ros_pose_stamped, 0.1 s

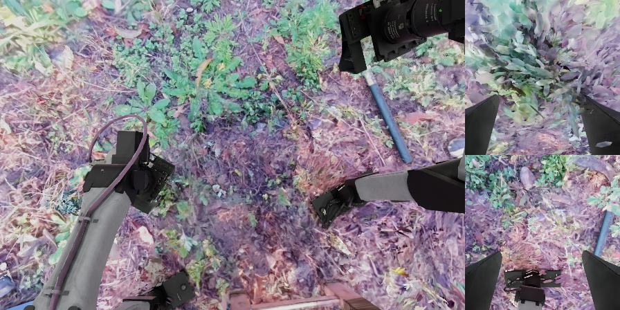R 278 -361 483, 45 0 -89, -2 -100 -1, 87. L 267 156 244, 11 9 -99, 56 -83 -1, 86. Camera 145 -12 940, 16 -7 -99, -46 -89 -1
right_pose: {position: {x: 0.2783, y: -0.3614, z: 0.4833}, orientation: {x: -0.973, y: 0.011, z: -0.231, w: 0.003}}
right_gripper: {position: 0.0870}
left_pose: {position: {x: 0.2675, y: 0.1564, z: 0.2438}, orientation: {x: -0.953, y: -0.293, z: -0.067, w: 0.024}}
left_gripper: {position: 0.0863}

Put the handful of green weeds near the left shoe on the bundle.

right_pose: {position: {x: 0.2784, y: -0.3614, z: 0.4835}, orientation: {x: -0.973, y: 0.011, z: -0.232, w: 0.003}}
left_pose: {position: {x: 0.2678, y: 0.1577, z: 0.2315}, orientation: {x: -0.950, y: -0.301, z: -0.074, w: 0.032}}
left_gripper: {position: 0.0870}
